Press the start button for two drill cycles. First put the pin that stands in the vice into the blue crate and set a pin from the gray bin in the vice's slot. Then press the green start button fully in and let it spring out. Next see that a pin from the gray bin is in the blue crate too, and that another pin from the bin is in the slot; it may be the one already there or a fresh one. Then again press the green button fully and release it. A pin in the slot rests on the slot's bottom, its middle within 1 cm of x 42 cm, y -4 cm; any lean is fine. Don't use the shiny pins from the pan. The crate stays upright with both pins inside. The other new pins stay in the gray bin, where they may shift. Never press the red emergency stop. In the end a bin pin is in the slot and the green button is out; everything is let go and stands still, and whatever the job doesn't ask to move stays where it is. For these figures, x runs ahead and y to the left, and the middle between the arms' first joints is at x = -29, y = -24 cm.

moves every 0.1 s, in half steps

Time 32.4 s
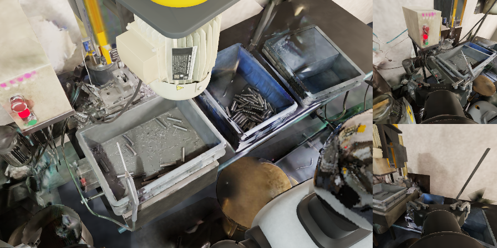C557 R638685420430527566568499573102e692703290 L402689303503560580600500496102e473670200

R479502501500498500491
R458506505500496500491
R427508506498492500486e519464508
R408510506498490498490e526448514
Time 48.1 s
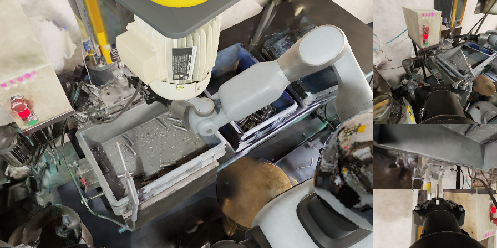C557 R450699425419511558442504418010e582638396 L402689303503560580600500496102e473670200

R482506543521500505490
R490504524510500502490
R498504510e501516506
Re503510505
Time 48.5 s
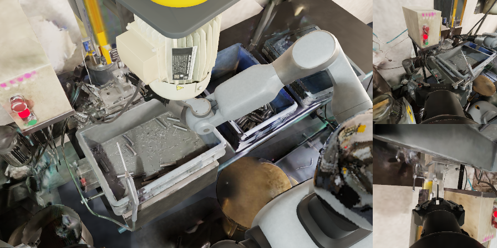C557 R448700429419506558443509419010e581644398 L402689303503560580600500496102e473670200

R502502502
hold
hold
R498504510
R492508517
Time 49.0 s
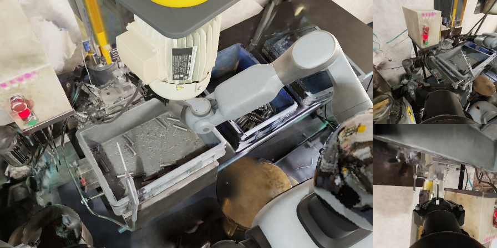C557 R448700430419505558442508419010e581646399 L402689303503560580600500496102e473670200

R489512520e510546519
R489514520e513556524
R495518523
R492516519
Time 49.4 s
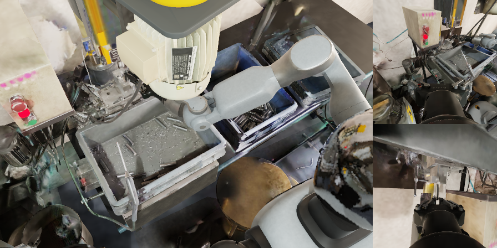C557 R446703434419506558442508419010e583653402 L402689303503560580600500496102e473670200

R491520512496500499490e511548515
R492522508491500496490e518552519
R497528512483502492490
R496520509484502490490
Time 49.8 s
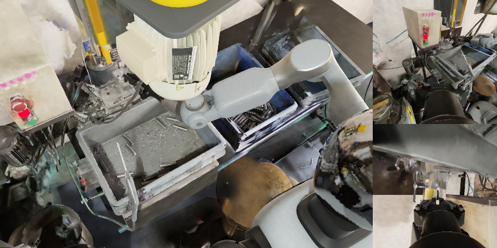C557 R444708435420514558442505418010e585660404 L402689303503560580600500496102e473670200

R496520509484500490490
R496520509484500490490e514526509
R497518512486500491490e514530509
R498520508483500492490
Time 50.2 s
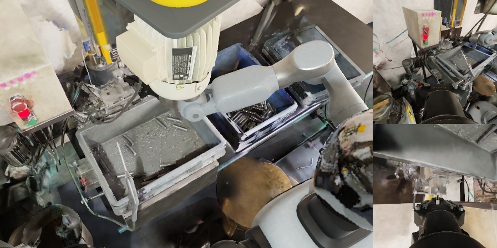C557 R443713436421527555443500418010e587663405 L402689303503560580600500496102e473670200

R501510506491502496490
R501498506
hold
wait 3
R502500502500500500514
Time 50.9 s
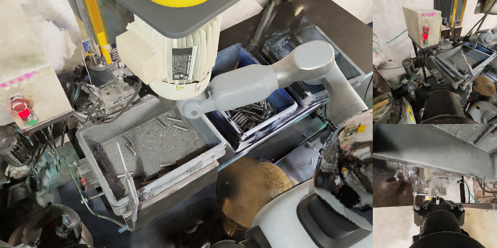C557 R443714437421529554443498418011e587663405 L402689303503560580600500496102e473670200

R502500502500500500514
R502500502500500500511
hold
hold
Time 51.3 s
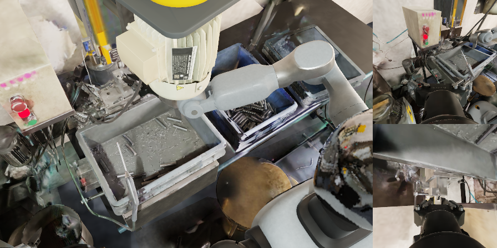C557 R443714438422529555442499418022e587663405 L402689303503560580600500496102e473670200

hold
R510494490 L496502518504498501479
R520486482 L494504536508496502479
R538476468495502495500 L493508568512492503464
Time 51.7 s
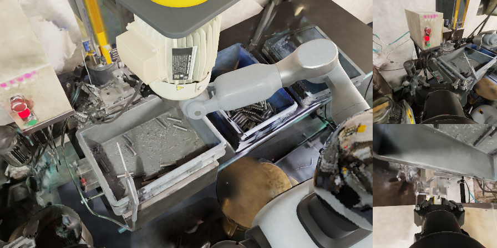C557 R447713436423531555442499419022e590662406 L400689308499556583600501500080e472672201

R551472458492502490500 L490508590516490504475
R558502444482504480505e533482508 L495510601518490504464
R566542437472508469505e521494505 L493510601518488504475
R558568435468508468506 L495512603518488502464
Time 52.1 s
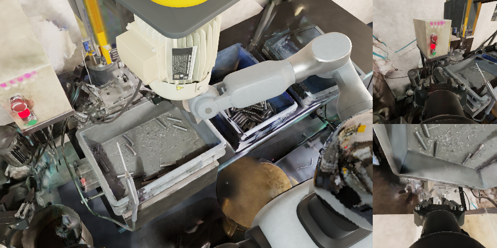C557 R460718425433553552437497423027e595659407 L396691328489545589599504511039e469679203

R553582447470508471500 L497510604518488502475e480502514
R549594456472508471505 L497510604518486504472e478490515
R545602457470506471500 L495516601516484504483
R536592469471506473500 L499514604516484502492
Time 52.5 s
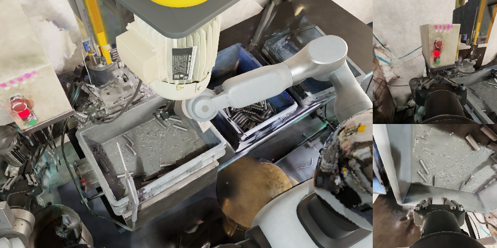C557 R470736416448574542432495427032e593661407 L393692347478533592597504522005e464680207

R529582480475508476500 L499508604518484502500
R512562491481508483500 L495506601516484502500
R503544497489504487500 L492508597516482500500
R500522500495502493500 L490502572514486501500
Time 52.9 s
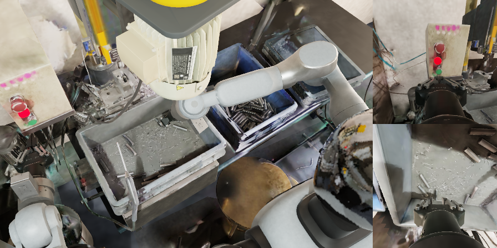C557 R474750414462586533428494431032e589666406 L390693369463520591593501537002e454680216

R498506502 L493506550508490500500
L491500523504494499500
L500500508
hold
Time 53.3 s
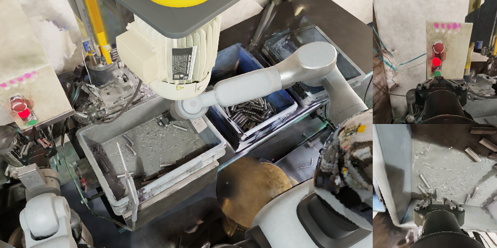C557 R474750414462587533428495431032e588666406 L389693374460517590591500540002e451679220

hold
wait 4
L497500503
L494498507
L495496511
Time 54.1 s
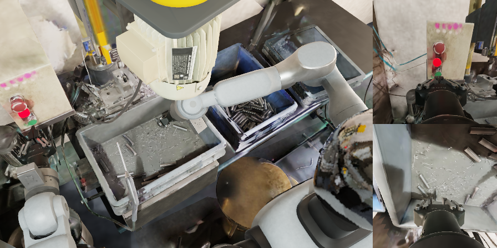C557 R474750414462587533428495431032e588666406 L388693374460517590591500540002e450679221

L496498509
L496498509
L493498511
L494500509
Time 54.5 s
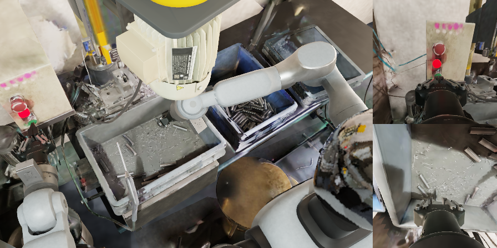C557 R474750414462587533428495431032e588666406 L387693376460517590592500540002e449678222

L495500505
L495500505
L494500507
L494500507
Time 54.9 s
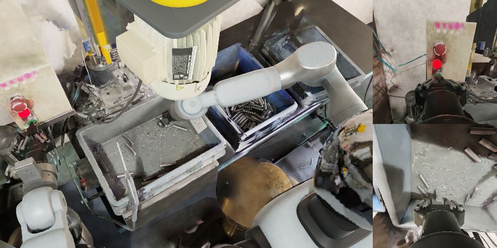C557 R474750414462587533428495431032e588666406 L387693377460517590592500540002e448678223

L500500500
hold
L500500500500500500505
hold
R499506504498498500495 L506500491
R496512507498496498495 L513502480
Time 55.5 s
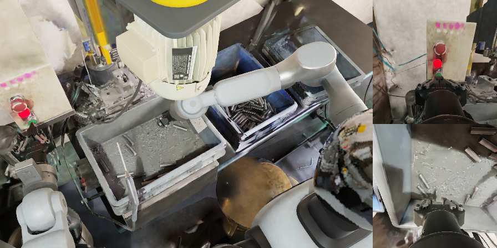C557 R474751414462587532429495430030e588666406 L387693376460518590591499541002e449678222

R495520511498496498492 L511502486
R494524509498494498494 L507500497
R496524507 L503500503
R497520505
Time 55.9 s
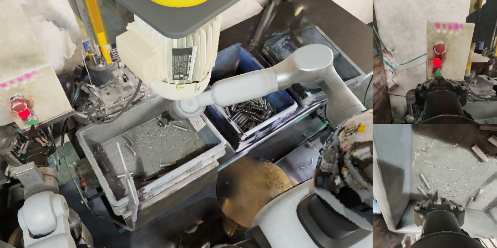C557 R473755416463588530430495428023e587668406 L388693375460517590591499541002e450679221

R498512500500500500476
R498504498500500500477
R498500498500500500487
R500500500500500500490
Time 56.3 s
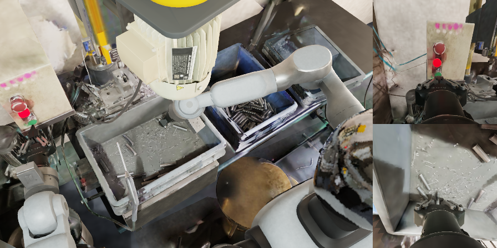C557 R473756416463588530430495428010e587668406 L388693375460517590591499540002e450679221

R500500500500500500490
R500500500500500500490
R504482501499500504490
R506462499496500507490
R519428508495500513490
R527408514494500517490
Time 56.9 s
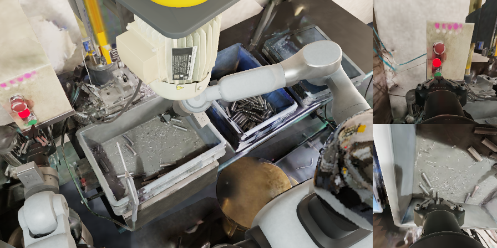C557 R475750416459587528431490429010e592666407 L388693375460517590591499540002e450679221

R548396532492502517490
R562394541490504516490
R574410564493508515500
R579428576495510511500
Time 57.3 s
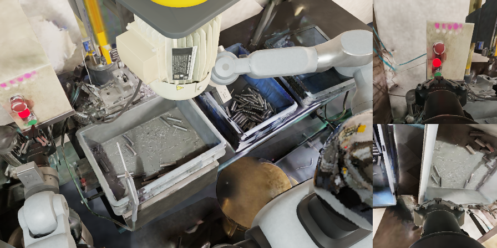C557 R488729427450583524430477433000e614660410 L388693375460517590591499540002e450679221

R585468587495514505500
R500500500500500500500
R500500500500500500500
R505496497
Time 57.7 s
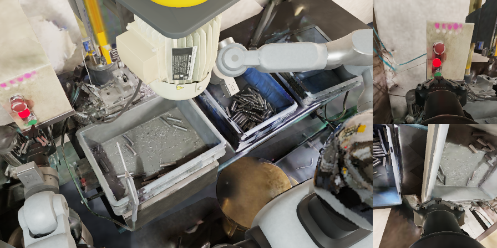C557 R493727431449583524428475435000e620659410 L388693375460517590591499540002e450679221

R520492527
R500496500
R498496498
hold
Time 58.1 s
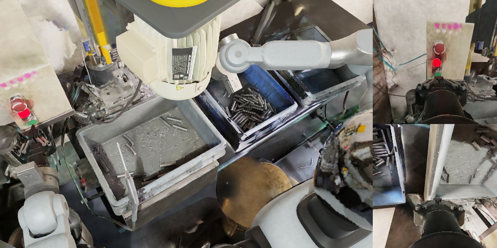C557 R495726433449583525427475436000e622659410 L388693375460517590591499540002e450679221

hold
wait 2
R488492489502498500500
R478486479506496501500
R456502459510492500514
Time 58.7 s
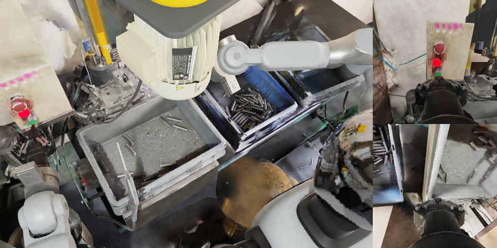C557 R491725430448581527429477434001e619658410 L388693375460517590591499540002e450679221

R441524443512488501511
R438562428510486492524
R445590428509490486517
R467598445505494470518
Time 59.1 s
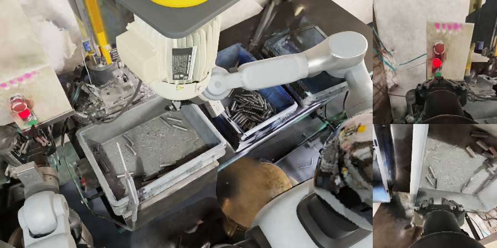C557 R480737417453583529433487426025e604661409 L388693375460517590591499540002e450679221

R494600462500498455510
R501568494499502469505
R503548507495502485500
R509526514497502493500
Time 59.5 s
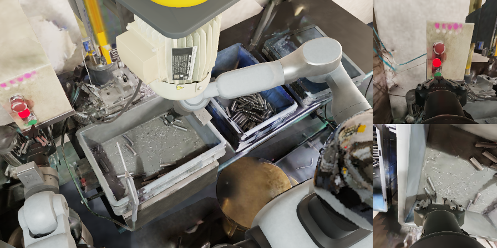C557 R480749414469591527433499426032e590662406 L388693375460517590591499540002e450679221

R503510507
R500504500
R500504500
R502504500
R502504500
hold
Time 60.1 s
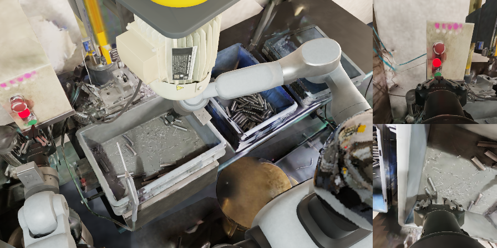C557 R480751415470591527432499426032e590663406 L388693375460517590591499540002e450679221

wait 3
R498506502496502499495
R495514503494502499495
R493520505496502499492
R493524505496502499494
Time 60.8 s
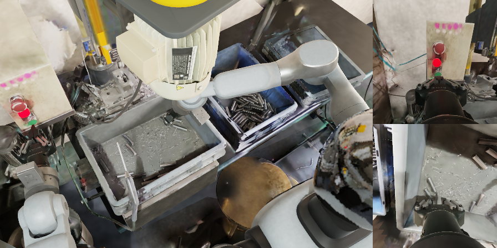C557 R480753416470592525432498427027e589664406 L388693375460517590591499540002e450679221

R493524503
R495520503
R498510500500500500476
R500502500500500500476
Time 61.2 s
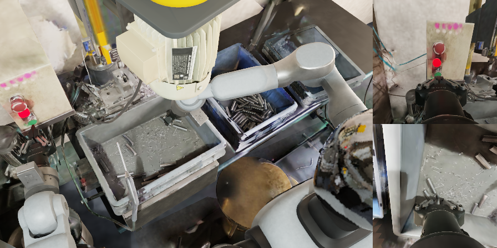C557 R479757416471593524431497427012e588666406 L388693375460517590591499540002e450679221

R500502498500500500487
R500502500500500500490
R500502500500500500490
R500502500500500500490e497492497
R498482498497500503490
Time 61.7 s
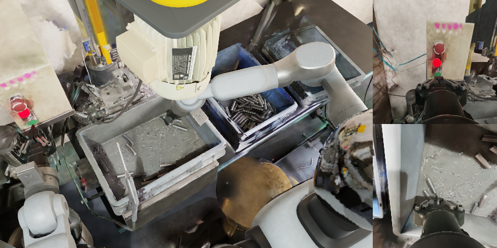C557 R479756416471593524431497427010e589665406 L388693375460517590591499540002e450679221

R499462496496500507490
R505426503494500515490
R512404509491502523490
R531390528490504526490
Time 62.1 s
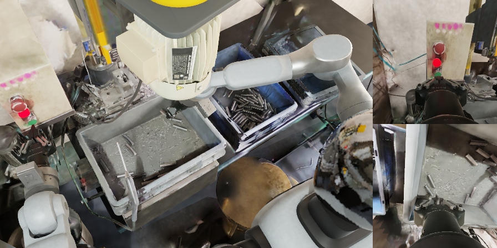C557 R481743417460590519432485428010e599661408 L388693375460517590591499540002e450679221

R548388540490506526490
R566408562491510521490
R575430577493514515490
R582472589495518505490
